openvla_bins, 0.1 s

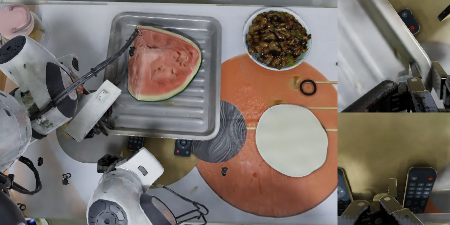R -85 107 1054, 4 -20 98, -99 -10 2, 60. L -152 38 1056, 38 45 81, -60 78 -15, 18. Camera 1100, 0 -28 -96

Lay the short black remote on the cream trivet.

128 128 128 128 128 128 174 128 126 124 125 128 128 1
